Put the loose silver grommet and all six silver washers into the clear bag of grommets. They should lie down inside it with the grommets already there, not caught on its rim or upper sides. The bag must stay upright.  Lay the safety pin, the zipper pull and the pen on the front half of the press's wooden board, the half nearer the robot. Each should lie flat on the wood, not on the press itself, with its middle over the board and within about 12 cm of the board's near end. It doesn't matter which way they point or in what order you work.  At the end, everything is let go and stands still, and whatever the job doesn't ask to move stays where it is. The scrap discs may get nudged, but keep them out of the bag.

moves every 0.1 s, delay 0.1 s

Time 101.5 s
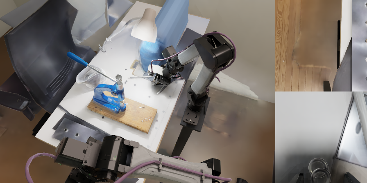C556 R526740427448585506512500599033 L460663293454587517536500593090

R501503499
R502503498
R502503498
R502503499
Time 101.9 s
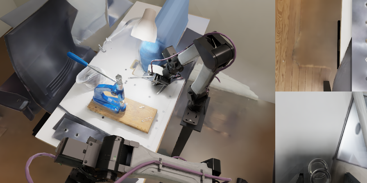C556 R526740427447585506512500599033 L460663293454587517536500593090

R502503499
R502503498
R502503498
R502503498
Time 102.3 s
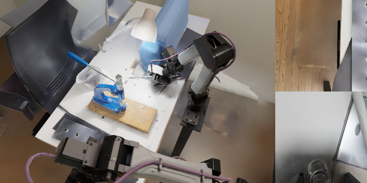C556 R525740427448585507512500599033 L460663293454587517536500593090

R503503498
R503503498498500498478
R503503498498500498478
R503503497498500498488
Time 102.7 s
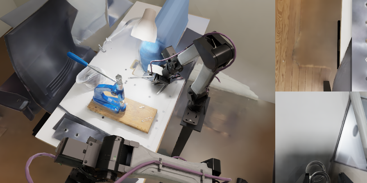C556 R525740428448585508512498599019 L460663293454587517536500593090

R503502497
R503502497
R503502497
R503502497498500499506
R503502497
R503502497
R503502497
R503502497
R503502497
R503502497
R503502497
R507499491495501497500
R512496486492503495500
R510488486491509494500
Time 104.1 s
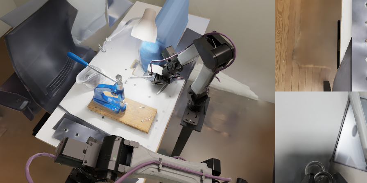C556 R526740427448585507513499599016 L460663293454587517536500593090

R506480489493515495500
R487469491498520498500
R469460495503524501500
R451456491504522503500
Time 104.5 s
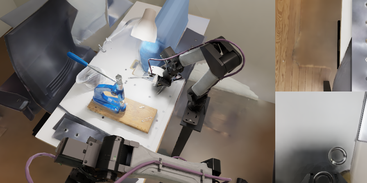C556 R527736420456590505523506597016 L460663293454587517536500593090

R441454490503521505500
R435454489499517505500
R434453489496514504500
R433453493492511504500
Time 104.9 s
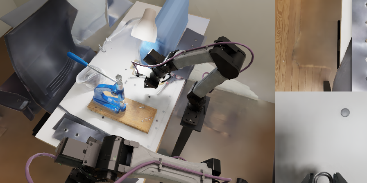C556 R509725411457590509531505595016 L460663293454587517536500593090

R432451494489509504500
R432451498486507505500
R431451499484505506500
R431453502480503507500
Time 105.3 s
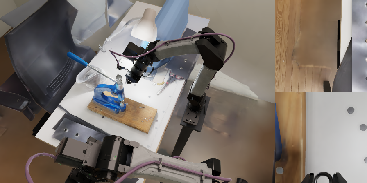C556 R490714410458591505538513592016 L460663293454587517536500593090

R431454503478501507500
R432459509475500508500
R433463514473500508500
R438472523475500508500
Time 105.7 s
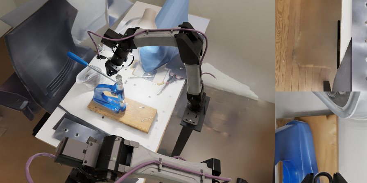C556 R464702413454588486539534586016 L460663293454587517536500593090

R441479526478499508500
R453489522487499506500
R463496517494499505500
R474505507500500501500
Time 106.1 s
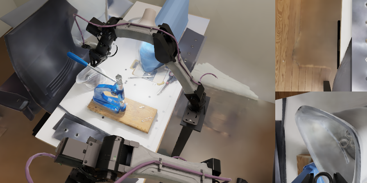C556 R446701423450583473539549578016 L460663293454587517536500593090

R477510503505500500500
R481513498508501499500
R484515495510501498500
R487510497510502499500
